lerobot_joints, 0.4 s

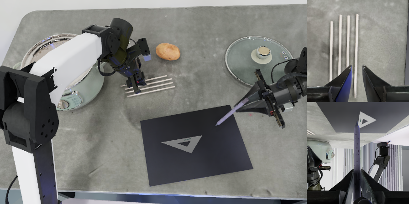R joints -2 117 86 -87 -61 58, 316 -159 138, -21 88 -42, -97 -23 1, 9. L joints -17 122 99 -52 18 52, 436 114 74, 12 -38 -92, -95 -32 1, 14. Camera -3 6 720, 49 9 -87, 7 -100 -7
{"right_j1.pos": -1.7, "right_j2.pos": 116.7, "right_j3.pos": 85.9, "right_j4.pos": -86.7, "right_j5.pos": -60.6, "right_j6.pos": 57.7, "right_grip.pos": 10, "left_j1.pos": -17.4, "left_j2.pos": 121.8, "left_j3.pos": 99.5, "left_j4.pos": -52.2, "left_j5.pos": 17.8, "left_j6.pos": 51.9, "left_grip.pos": 16}

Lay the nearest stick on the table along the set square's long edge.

{"right_j1.pos": -1.7, "right_j2.pos": 116.7, "right_j3.pos": 85.9, "right_j4.pos": -86.7, "right_j5.pos": -60.6, "right_j6.pos": 57.7, "right_grip.pos": 0, "left_j1.pos": -17.5, "left_j2.pos": 123.3, "left_j3.pos": 96.8, "left_j4.pos": -47.9, "left_j5.pos": 18.5, "left_j6.pos": 53.4, "left_grip.pos": 17}
